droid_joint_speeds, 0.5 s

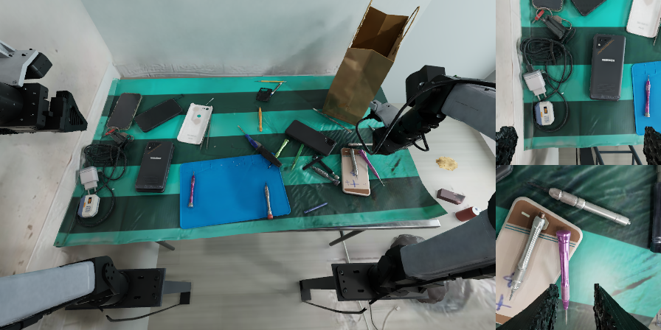R joints -11 96 68 -52 0 -32, 327 -374 79, 16 -3 -99, 33 -94 8, 29. L joints 12 79 96 -87 7 11, 263 351 278, 34 -3 -94, 0 -100 4, 93. Camera -5 14 609, 48 -3 -88, -3 -100 1

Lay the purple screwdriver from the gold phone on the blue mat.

[0.00, 0.00, 0.00, 0.00, 0.00, 0.00, 0.71, 0.01, 0.00, -0.01, 0.00, 0.01, 0.01, 0.00]
